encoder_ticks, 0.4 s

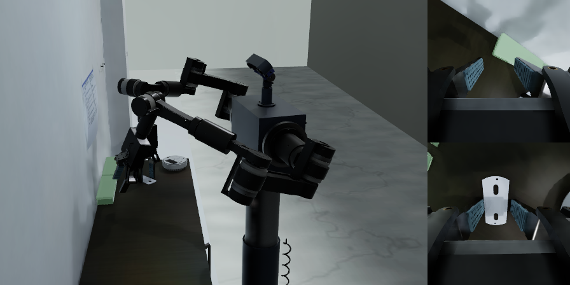R joints 19 101 -34 102 103 103, 507 -66 13, 1 -1 -100, -85 -53 0, 49. L joints -24 71 -60 76 -81 120, 622 106 78, 35 -29 -89, 22 -90 38, 57. Torso joints 324. Base. Head 0 40. Camera 744 1686 793, -26 -90 -34, -96 28 0
2261,3191,1664,3213,3225,3224,49,1777,2850,1366,2908,1124,3416,57,324,0,0,2048,2048,2502

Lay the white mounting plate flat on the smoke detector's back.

2261,3186,1658,3215,3221,3229,41,1777,2850,1366,2908,1124,3416,59,324,0,0,2048,2048,2501
